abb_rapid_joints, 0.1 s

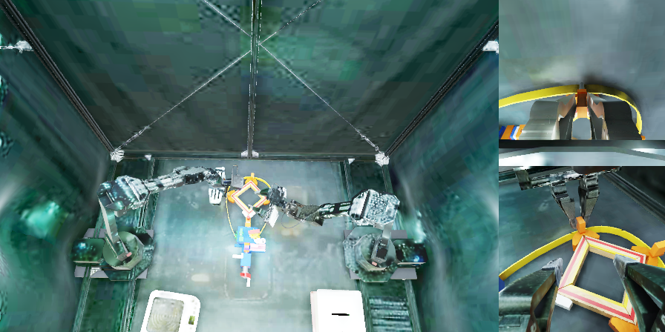R joints -25 17 45 0 -43 1, 192 -24 82, 38 86 -34, 92 -40 0, 49. L joints 39 17 20 -22 39 58, 237 97 35, -3 -36 -93, 100 -8 0, 11. Camera -226 20 1231, 44 -2 -90, 1 -100 2
T_ROB_R: MoveAbsJ [-24.6,16.9,44.6,-0.2,-42.8,0.5], vmax, fine, tool0;
T_ROB_R: g_MoveTo 48.7;
T_ROB_L: MoveAbsJ [38.9,17.1,19.6,-22.2,39.4,58.0], vmax, fine, tool0;
T_ROB_L: g_MoveTo 10.8;

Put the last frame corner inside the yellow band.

T_ROB_R: g_MoveTo 49.9;
T_ROB_L: MoveAbsJ [38.4,17.3,19.0,-21.9,39.5,57.7], vmax, fine, tool0;
T_ROB_L: g_MoveTo 0.0;
